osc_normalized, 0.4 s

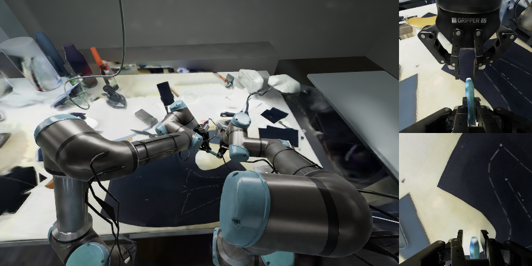R 464 -188 110, 12 21 -97, -87 50 0, 33. L 492 -128 114, -29 -48 -83, -86 50 1, 14. Camera -51 -59 907, 65 -3 -76, -6 -100 -1

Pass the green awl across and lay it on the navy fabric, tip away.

[0.034, -0.697, -0.048, -0.042, 0.080, -0.357, 0.45, -0.141, 0.621, -0.068, -0.061, 0.103, -0.466, 0.99]
